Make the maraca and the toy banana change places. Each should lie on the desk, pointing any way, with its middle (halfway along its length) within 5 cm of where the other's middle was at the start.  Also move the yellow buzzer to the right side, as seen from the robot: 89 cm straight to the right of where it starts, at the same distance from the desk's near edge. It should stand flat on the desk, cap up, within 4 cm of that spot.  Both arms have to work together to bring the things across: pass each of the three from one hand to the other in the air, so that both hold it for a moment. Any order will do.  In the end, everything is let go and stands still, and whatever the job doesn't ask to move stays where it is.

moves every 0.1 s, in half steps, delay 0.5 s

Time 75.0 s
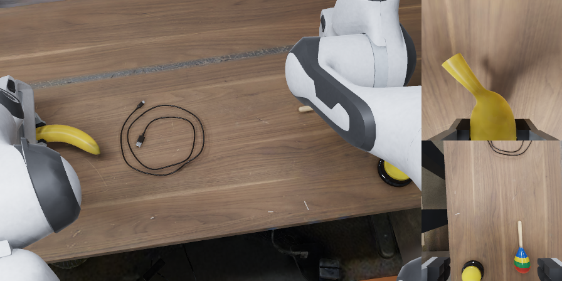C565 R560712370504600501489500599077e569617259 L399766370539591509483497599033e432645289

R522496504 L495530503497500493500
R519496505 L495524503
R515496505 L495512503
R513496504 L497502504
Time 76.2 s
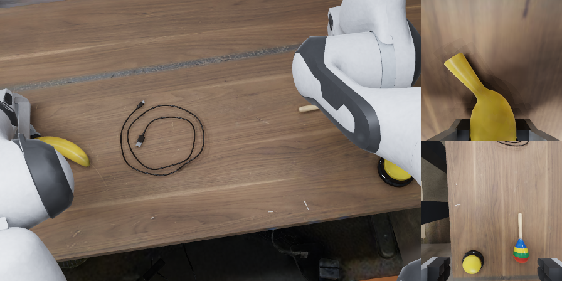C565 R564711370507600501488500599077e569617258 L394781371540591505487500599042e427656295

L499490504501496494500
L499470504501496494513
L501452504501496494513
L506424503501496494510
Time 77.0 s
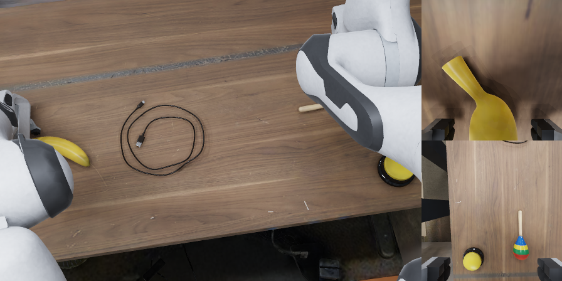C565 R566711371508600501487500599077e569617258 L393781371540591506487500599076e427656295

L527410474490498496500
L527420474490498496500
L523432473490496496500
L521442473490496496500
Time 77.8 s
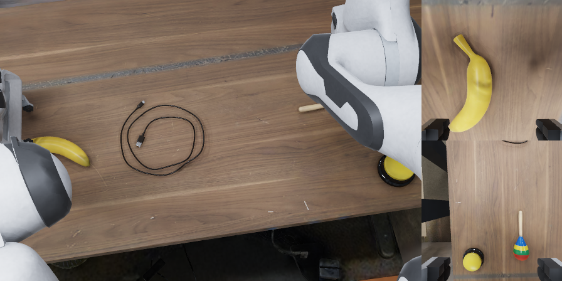C565 R565711371507600501487500599077e569617259 L395760375541591509487496599076e429646289

L515460474490498498500
L513460474490496498500
L511464473490496498500
L511470473490496496500
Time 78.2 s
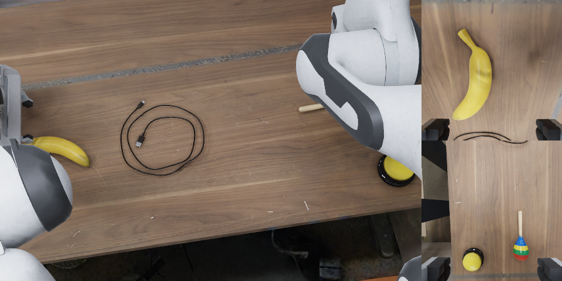C565 R565711371507600501487500599077e569617259 L397756375541591510487496599076e430644287

L509476471490496496500
L509480473490496496500
L509480473490496498500
L508480475490498498500
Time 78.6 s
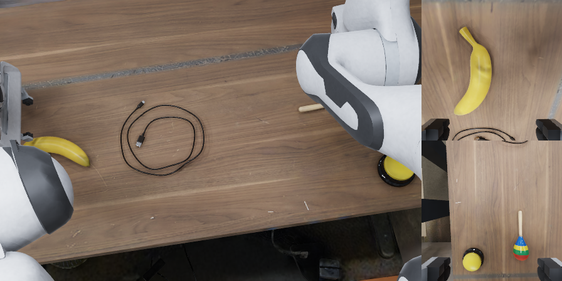C565 R565711371507600501487500599077e569617259 L397754375541591510487496599076e431642286

L508478475490498498500
L508478475490498498500
L508478475490496496500
L508478475490496496500
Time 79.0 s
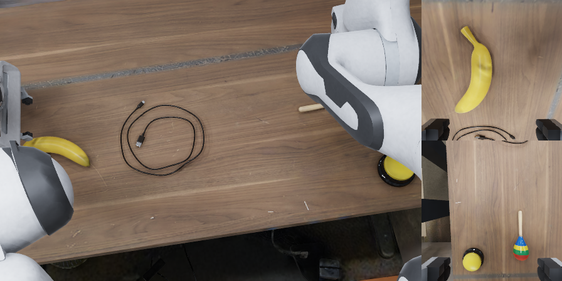C565 R565711371507600501487500599077e569617259 L398753375541591509487496599076e431642285

L508478475490496496500
L508478475490496498500
L508478477490496498500
L506480479492498499500
L505484481494498499500
L505486483494498499500
L505488483494498499500
L505488485494498499500
L505488485
L505488485
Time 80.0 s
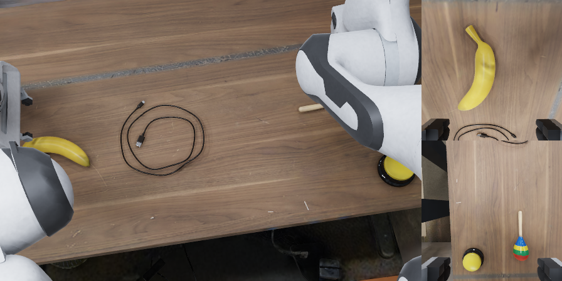C565 R565711371507600501487500599077e569617259 L398752374542591508486498599076e432641285

L505488485
L505488485
L504488487
L504490490
L503494494
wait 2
L500504502
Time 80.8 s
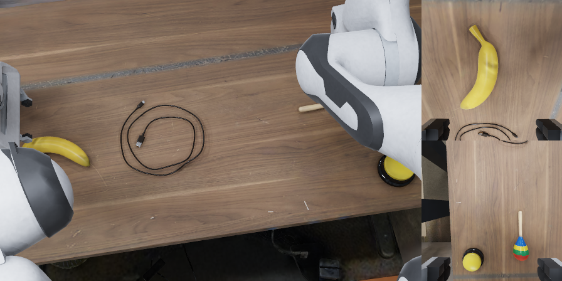C565 R565711371507600501487500599077e569617259 L398751373542591507485499599076e432641284

L500504502
L498504502
L497502504
L497502504
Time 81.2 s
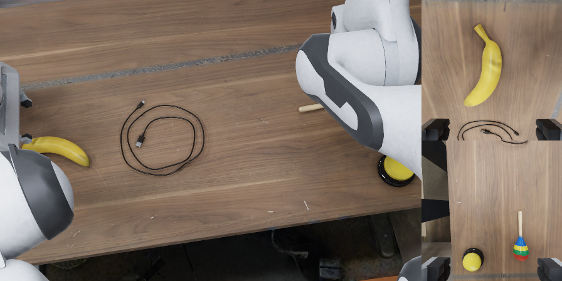C565 R565711371507600501487500599077e569617259 L399750372542591506485500599076e432640283

L497502504
L497502504
L497502504
L497502504
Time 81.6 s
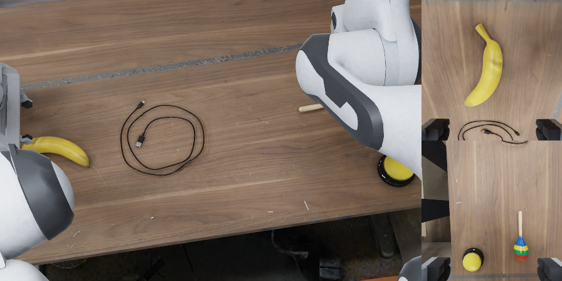C565 R565711371507600501487500599077e569617259 L399750371542591506485501599076e432639283

L497502504
L497502504
L497502504
L497502504
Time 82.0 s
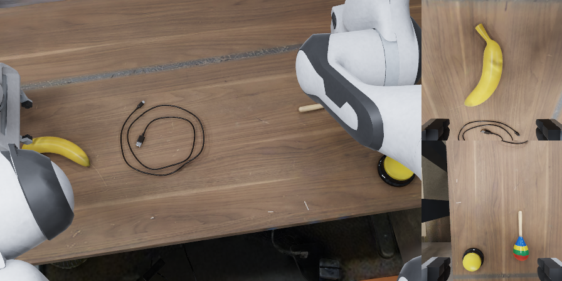C565 R565711371507600501487500599077e569617259 L399750371542591506485501599076e432639283

L499502504
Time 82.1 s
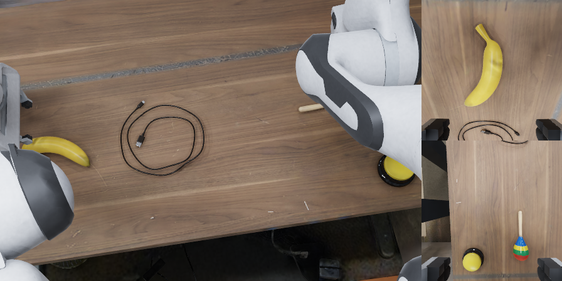C565 R565711371507600501487500599077e569617259 L399750371542591506485501599076e432639283

done
